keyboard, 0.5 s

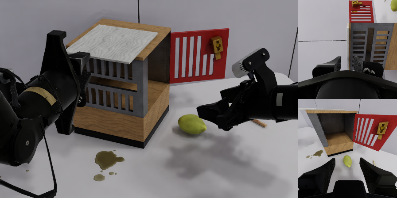R 122 422 708, -70 37 62, 66 -1 75, 70. L -107 313 643, 32 2 95, -1 100 -2, 26. Camera 509, 0 50 86, 100 0 0

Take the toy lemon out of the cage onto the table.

R> s1
